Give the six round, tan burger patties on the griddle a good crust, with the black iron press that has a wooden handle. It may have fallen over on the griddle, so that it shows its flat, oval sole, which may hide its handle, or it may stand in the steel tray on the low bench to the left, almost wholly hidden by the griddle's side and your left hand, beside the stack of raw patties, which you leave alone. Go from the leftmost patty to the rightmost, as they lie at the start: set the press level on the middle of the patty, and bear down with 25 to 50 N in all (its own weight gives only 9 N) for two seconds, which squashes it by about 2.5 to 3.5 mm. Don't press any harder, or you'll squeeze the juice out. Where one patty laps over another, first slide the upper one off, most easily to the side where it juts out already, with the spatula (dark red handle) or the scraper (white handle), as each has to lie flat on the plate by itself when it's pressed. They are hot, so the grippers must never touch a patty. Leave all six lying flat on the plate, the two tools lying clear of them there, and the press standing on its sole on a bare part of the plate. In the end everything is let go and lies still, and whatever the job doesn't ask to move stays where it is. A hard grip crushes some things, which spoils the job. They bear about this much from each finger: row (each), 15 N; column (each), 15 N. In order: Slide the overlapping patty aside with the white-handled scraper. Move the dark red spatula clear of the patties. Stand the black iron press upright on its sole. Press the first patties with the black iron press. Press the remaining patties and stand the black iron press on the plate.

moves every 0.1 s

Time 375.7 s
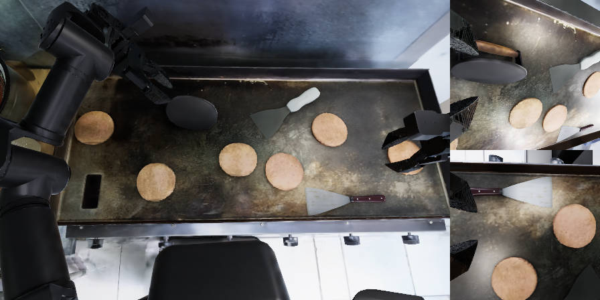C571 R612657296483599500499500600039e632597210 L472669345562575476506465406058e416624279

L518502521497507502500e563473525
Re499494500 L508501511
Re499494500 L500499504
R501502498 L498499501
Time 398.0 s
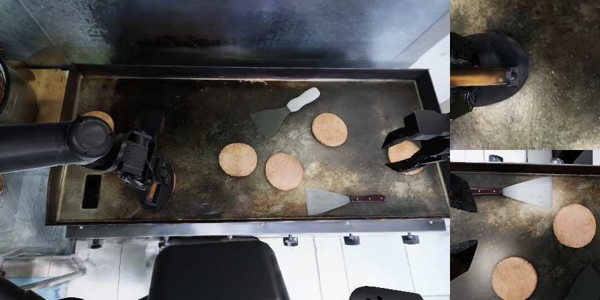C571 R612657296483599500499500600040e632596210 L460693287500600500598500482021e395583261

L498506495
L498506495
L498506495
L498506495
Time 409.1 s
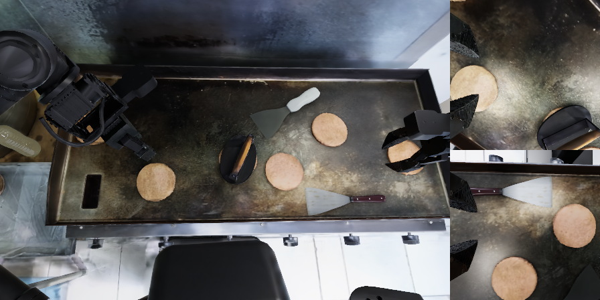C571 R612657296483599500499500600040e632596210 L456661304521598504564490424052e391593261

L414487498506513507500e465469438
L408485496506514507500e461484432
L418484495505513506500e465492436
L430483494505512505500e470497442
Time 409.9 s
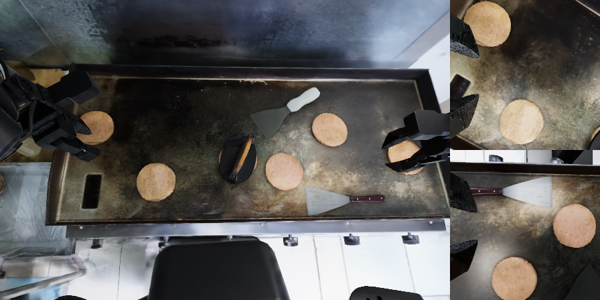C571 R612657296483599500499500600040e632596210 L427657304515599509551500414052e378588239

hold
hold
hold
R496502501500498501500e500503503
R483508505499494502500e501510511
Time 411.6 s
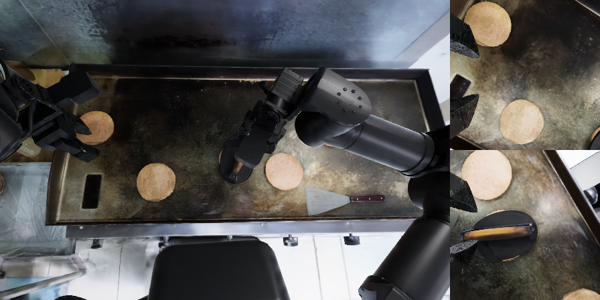C571 R528666306496600497413498549040e606611268 L427657304515599509551500414052e378588239

R478496495504490496500e481492515
R491498498502495498500e492496506
hold
hold
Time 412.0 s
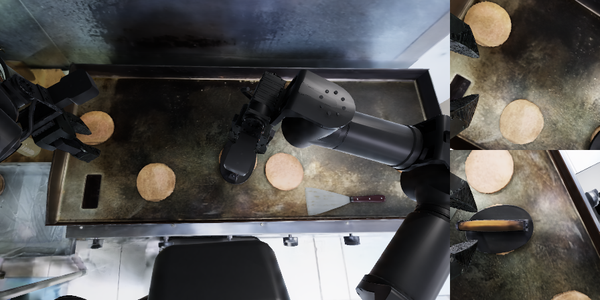C571 R523665305500600500409500541040e602609272 L427657304515599509551500414052e378588239

hold
hold
R499509498500499500511
R499519497500498500511
R499536495499498500514
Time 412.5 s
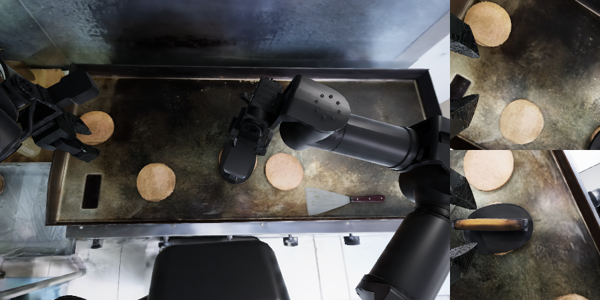C571 R522670305500600501408499539049e602611272 L427657304515599509551500414052e378588239

R499548495499498500509e501504499
R501548494499499499505e500502500
R504539498
R501528499
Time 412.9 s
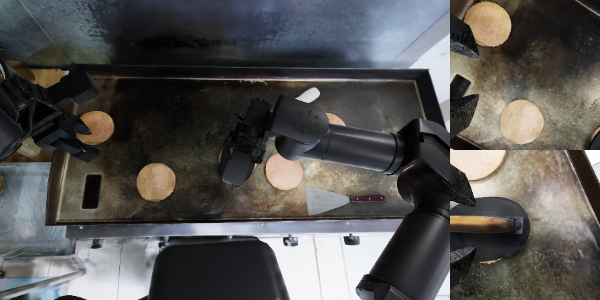C571 R522685304500600502407499538055e602613272 L427657304515599509551500414052e378588239

R501522497
R500511499499500500460
R500505498499500500460
R500501500500500500460
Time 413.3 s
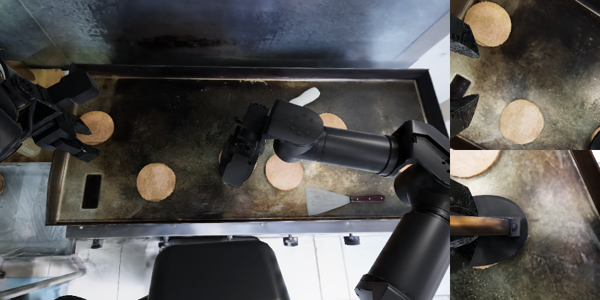C571 R522691304500600501407500538024e601615272 L427657304515599509551500414052e378588239

R500501499499500500472
R499501499500500501480
R499501500500500501480
R499501499500500500480
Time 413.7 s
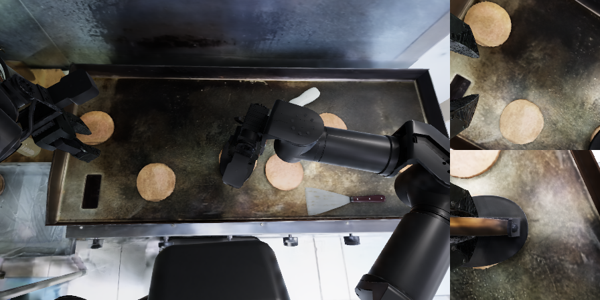C571 R522691304500600501407500538021e602615271 L427657304515599509551500414052e378588239

hold
hold
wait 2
R500491499
R501482499
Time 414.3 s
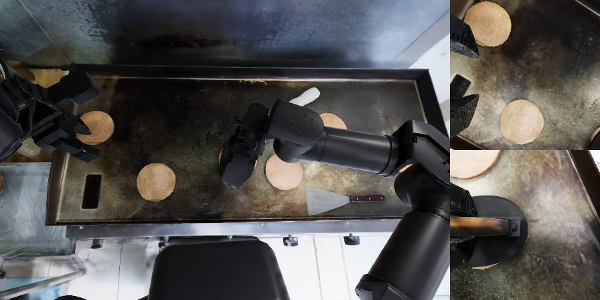C571 R522690302501600499408501538021e603614271 L427657304515599509551500414052e378588239

R513471498500499501490
R525463501502498501490
R545473500502497501490
R555487497502495501490e542484460
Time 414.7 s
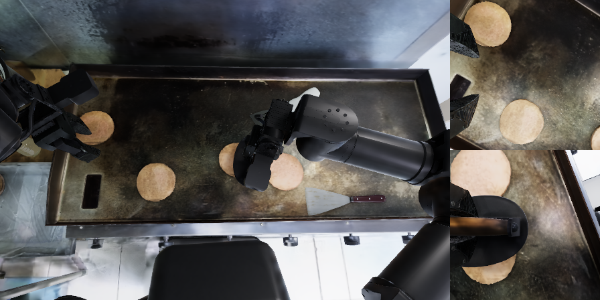C571 R535681299500600499405500532021e612610263 L427657304515599509551500414052e378588239

R563495495502496500490e541487455
R562495495502496500490
R547506498
R533517500501500500490
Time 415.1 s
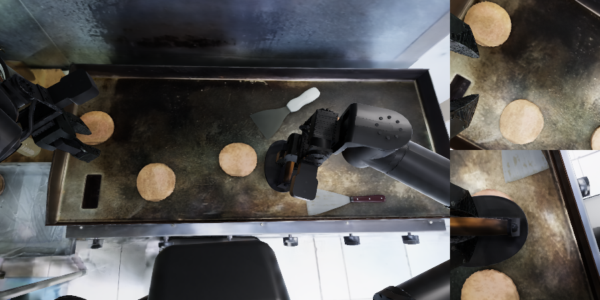C571 R556683296500600501403500526021e623608247 L427657304515599509551500414052e378588239

R516518499
R506514500
R500510501
R500509501
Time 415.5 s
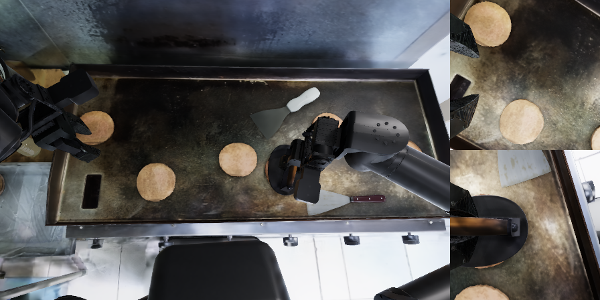C571 R559690295500600500403500526021e624610245 L427657304515599509551500414052e378588239

R501506500
R501504499
R501504499499501500490
R502505498
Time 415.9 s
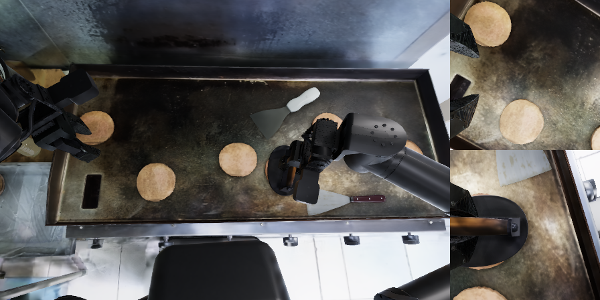C571 R559691295500600500403500526021e624610245 L427657304515599509551500414052e378588239

R502505497
R502506497
R502506497
R502506496498500499490
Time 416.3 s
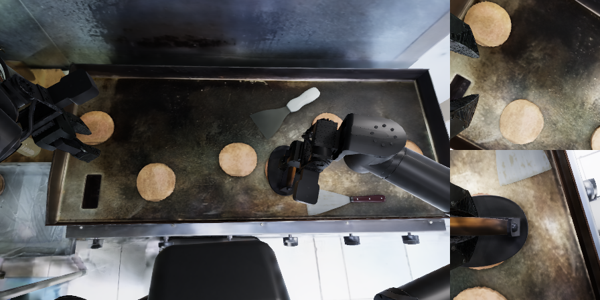C571 R559691295500600500403500526021e624610245 L427657304515599509551500414052e378588239

R502506496
R502506496
R503506496
R502506496
R502506496
R502506496
R502505496
R502505496
R502506496
R502505496
R503506495
R503507495
R502507495
R503506495
R503506494
R503506495
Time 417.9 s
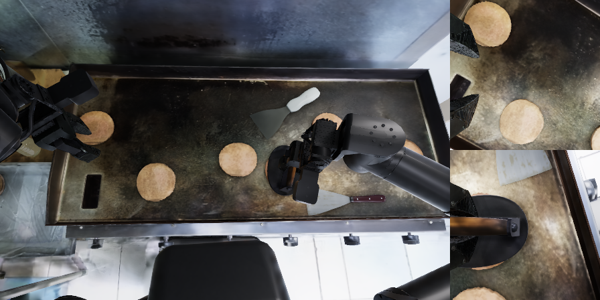C571 R559692295500600500403500526021e624610245 L427657304515599509551500414052e378588239

R503506495
R503506494
R503506494
R503506495
R503506495
R503506495
R503507494
R503507494497501499490
R503508494497501499490
R503508493
R503507493
R504508493
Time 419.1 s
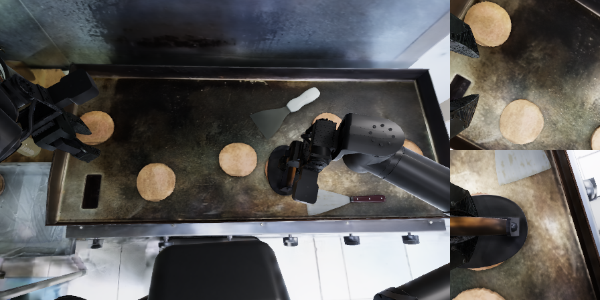C571 R559692295500600500404500526021e624610245 L427657304515599509551500414052e378588239

R503507493
R503507494
R503507494
R503507493
R503507493
R503507493
R503507493
R503507493
R503507493
R504508493
R504508493
R504508492497500499490
R504508492497500499490
R504508493497500499490
R504507493
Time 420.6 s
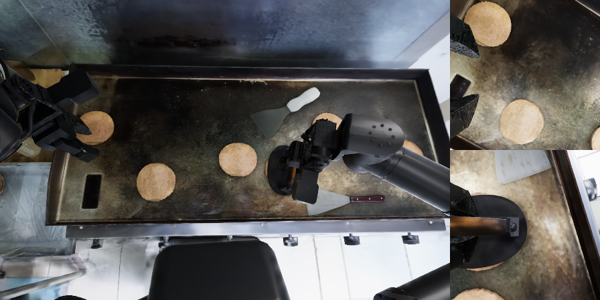C571 R559693295500600500403500526021e624610245 L427657304515599509551500414052e378588239

R504507493
R504507493
R504507493
R504507493
R504507493
R504508493
R504508492
R504508492
R504508492497500499490
R504508492497500499490
R504508492497500499490
R504508492
R504508492
R504508492
R504507492
R504507492
R504507492
R501501499500500500490
R499496505502500500490
R501480506
R503464506
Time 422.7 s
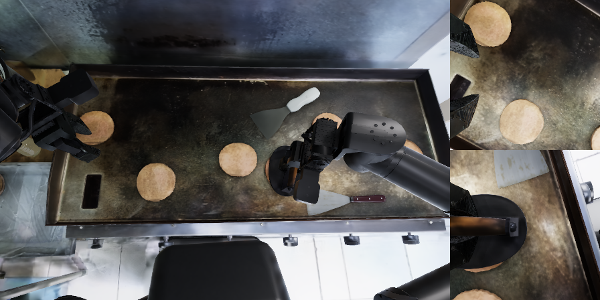C571 R559689294501600498403501526021e624610245 L427657304515599509551500414052e378588239

R519466526
R536477544503502501490
R549488552503506500490
R547492550502504501490
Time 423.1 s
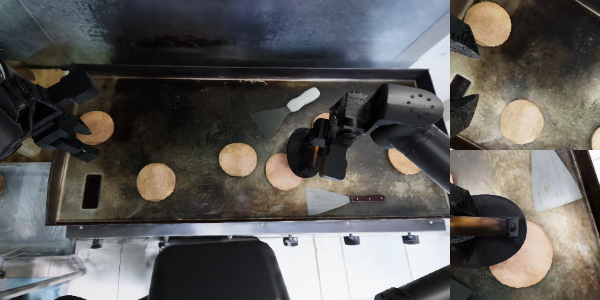C571 R572683306500600499404500527021e624608245 L427657304515599509551500414052e378588239

R546494550502504501490
R546493551502504500490
R543497548502504500490
R540501546502504501490
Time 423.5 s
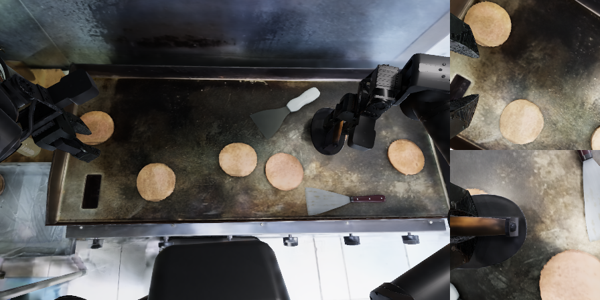C571 R592684324501600500405501531021e619608254 L427657304515599509551500414052e378588239

R524512530
R509521516
R498518505
R499510503
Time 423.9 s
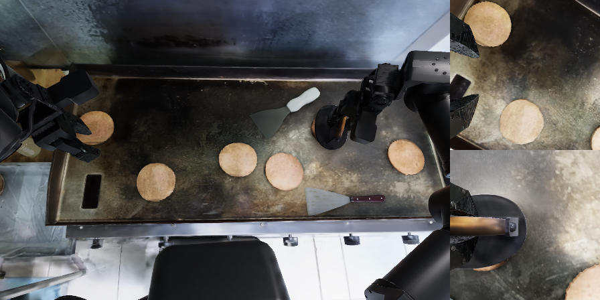C571 R600692331500600500405500532021e614611261 L427657304515599509551500414052e378588239

R500505501500500501490
R500505499499500500490
R501506498
R501507496
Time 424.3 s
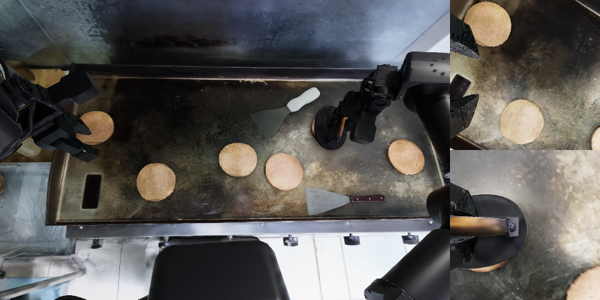C571 R600693331500600500405500532021e613611261 L427657304515599509551500414052e378588239

R501508496499500499490
R502508495
R502509494
R502509494497500499490
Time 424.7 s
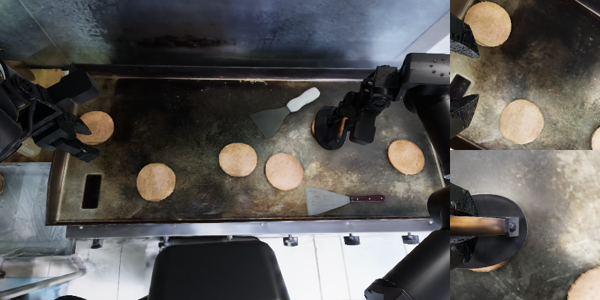C571 R600693331500600501405500532021e614611261 L427657304515599509551500414052e378588239

R502509494497500499490
R502510494
R502510494
R502509494
R502509494
R502509494
R502509494
R502509494
R502509494
R502509494
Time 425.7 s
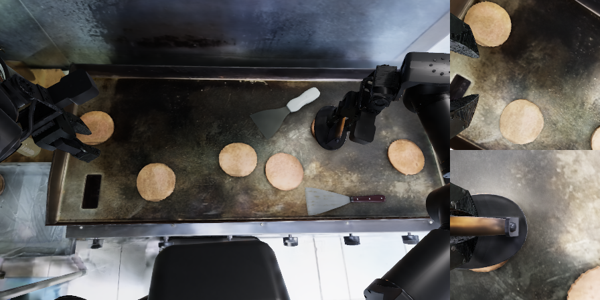C571 R600693331500600500405500532021e613611261 L427657304515599509551500414052e378588239

R502509494
R502509494
R502509494
R502509494
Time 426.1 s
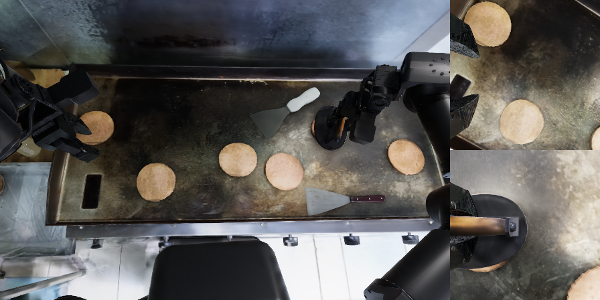C571 R600693331500600500405500532021e613611261 L427657304515599509551500414052e378588239

R502509494
R502509494
R502509494
R502509494
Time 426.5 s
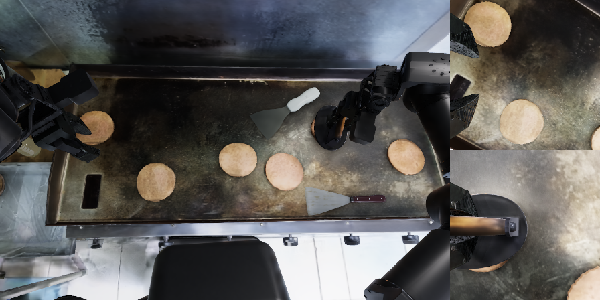C571 R600693331500600500405500532021e613611261 L427657304515599509551500414052e378588239

R502509494
R502509494
R502509494
R502509494
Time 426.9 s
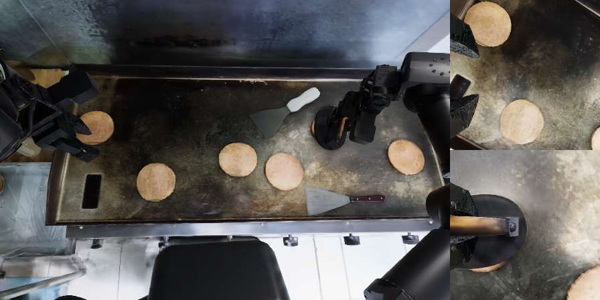C571 R600693331500600500405500532021e613611261 L427657304515599509551500414052e378588239

R502509494
R502509494
R502509494
R502509494
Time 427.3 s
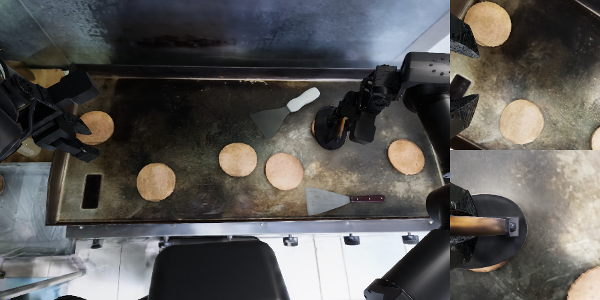C571 R600693331500600500405500532021e613611261 L427657304515599509551500414052e378588239

R500502498499500500490
R499494502501500500490
R499481503
R499468503
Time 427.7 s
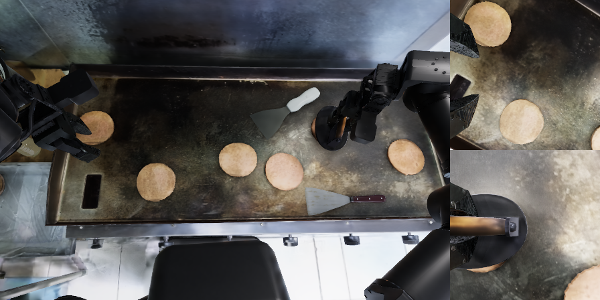C571 R600690330501600499405501532021e614610260 L427657304515599509551500414052e378588239

R519466498502508502490
R540471491503515502490
R562484481502520499490
R562491480501522500490
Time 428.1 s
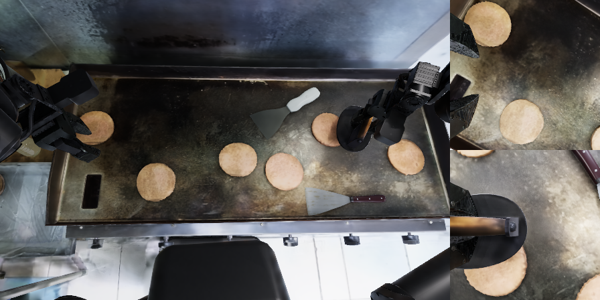C571 R616683324501600500414501551021e621607251 L427657304515599509551500414052e378588239

R561494479501522501490
R562495479501522501490
R562495478501522501490
R561496479501522500490
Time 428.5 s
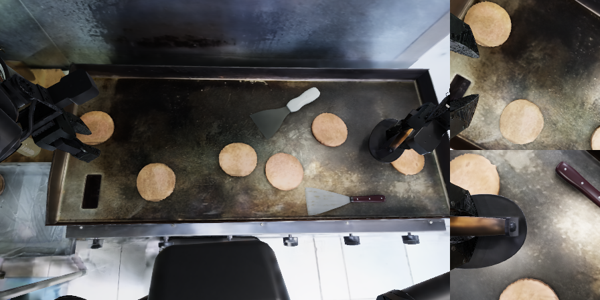C571 R641682314500600500434500575021e626608242 L427657304515599509551500414052e378588239

R558501480501522500490
R554506481501521501490
R533516488501512501490
R515524495501504500490
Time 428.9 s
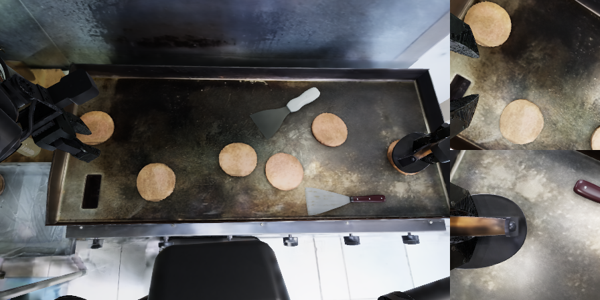C571 R659688307501600500452500588021e627609239 L427657304515599509551500414052e378588239

R501520501
R499512501
R500507499
R501505498499500500490
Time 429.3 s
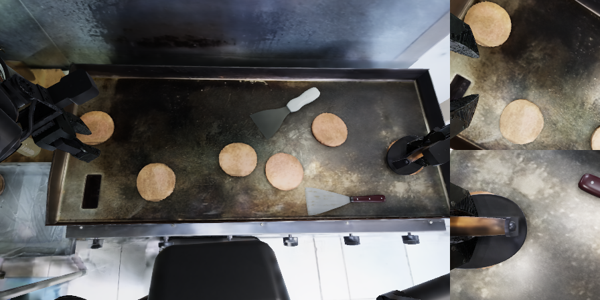C571 R659693307501600500452500588021e627610240 L427657304515599509551500414052e378588239

R500504497e498502504
R500504497
R500504496498500500490
R500505495
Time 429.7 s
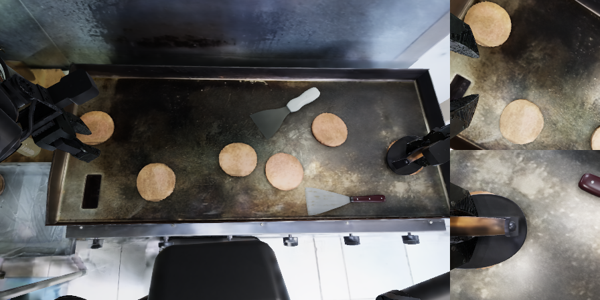C571 R659693307500600500452500588021e626611241 L427657304515599509551500414052e378588239

R500506495
R501506495
R501506494
R501506494
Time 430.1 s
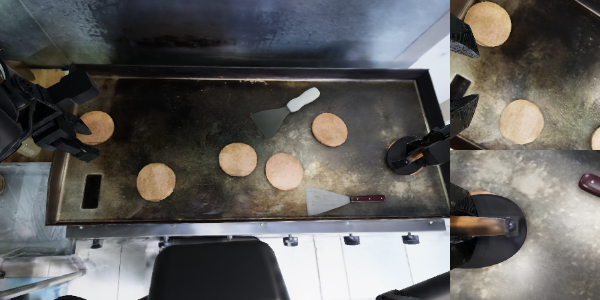C571 R659693307500600500452500588021e626611241 L427657304515599509551500414052e378588239

R500506494
R501506494
R501505494
R501505494
R501506494
R501506494
R501505494
R501505494
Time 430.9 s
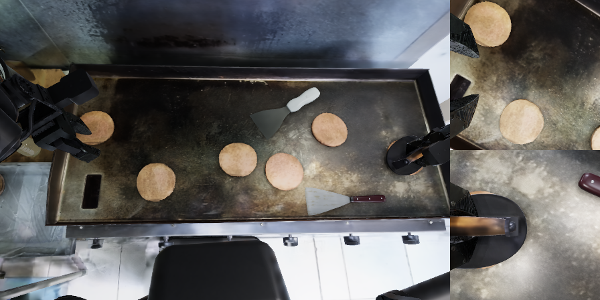C571 R659693307500600500452500588021e626611241 L427657304515599509551500414052e378588239

R501506494
R501506494
R501505494
R501505494
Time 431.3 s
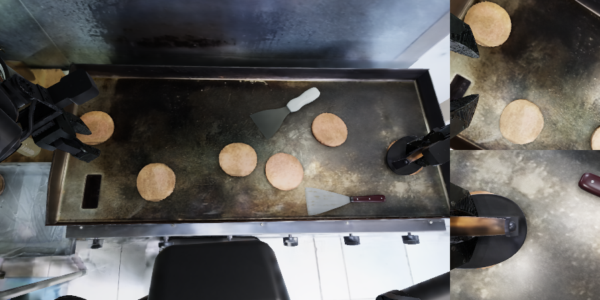C571 R659693307500600500452500588021e626611241 L427657304515599509551500414052e378588239

R501506494
R501506494
R501505494
R501505494
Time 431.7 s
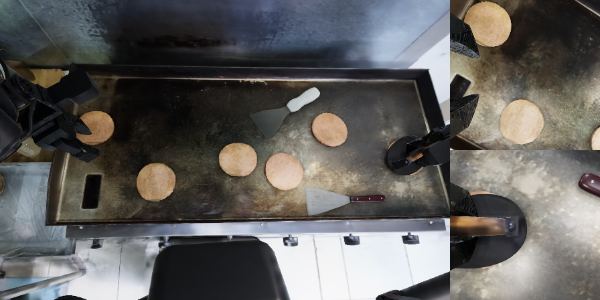C571 R659693307500600500452500588021e626611241 L427657304515599509551500414052e378588239

R501506494
R501506494
R501505494
R501505494
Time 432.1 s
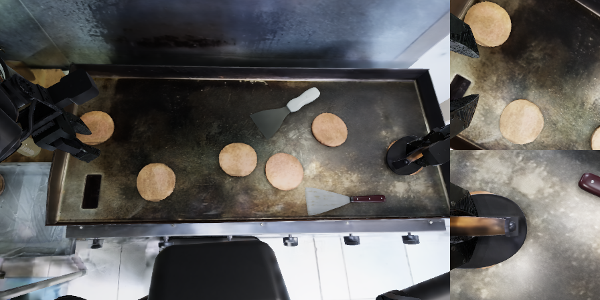C571 R659693307500600500452500588021e626611241 L427657304515599509551500414052e378588239

R501506494
R501506494
R501505494
R501505494
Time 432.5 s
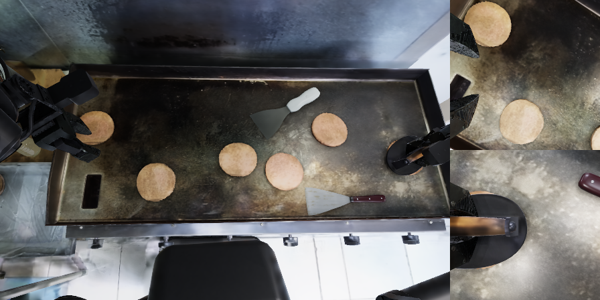C571 R659693307500600500452500588021e626611241 L427657304515599509551500414052e378588239

R500498499499500500490
R500491503501500500490
R496477502
R493462501
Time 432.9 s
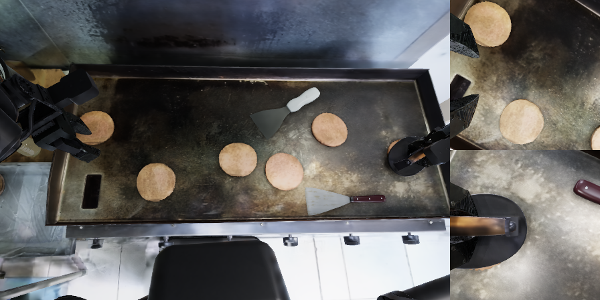C571 R658689305501600498452503588021e627610238 L427657304515599509551500414052e378588239

R474467500503501501490
R474483500503501501490
R460489492502499502490
R451491488
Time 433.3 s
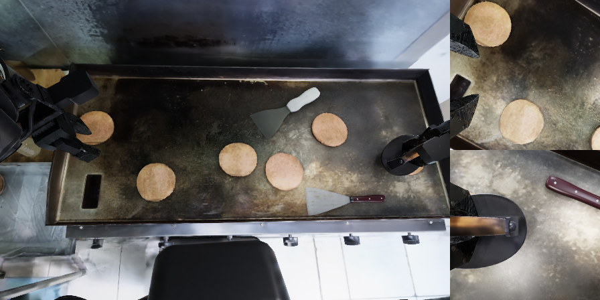C571 R645684303501600499455502589021e631607226 L427657304515599509551500414052e378588239

R437492486
R437494486502500501490
R439495486
R455511490
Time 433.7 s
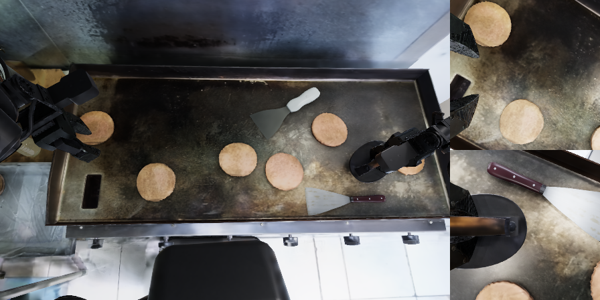C571 R619684299500600500455500589021e632607216 L427657304515599509551500414052e378588239

R472526494
R491527495
R496519498
R500511500
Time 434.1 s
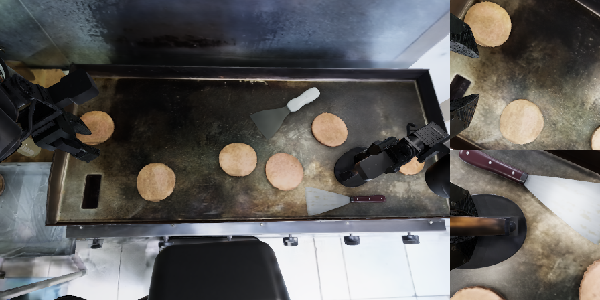C571 R615694297500600500454500589021e632608216 L427657304515599509551500414052e378588239

R501507499500501499490
R501502500500501499532
R501502500500501500532
R501501499499500500528
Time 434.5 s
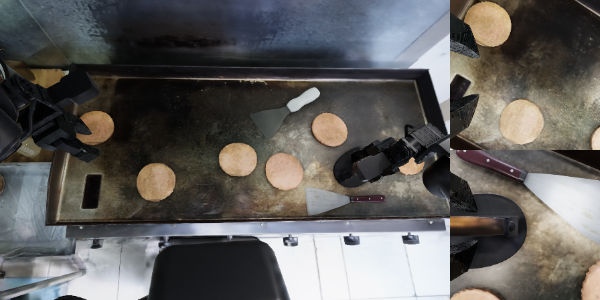C571 R615695297500600500455500589044e632608216 L427657304515599509551500414052e378588239

R501500499500500500512
hold
hold
hold
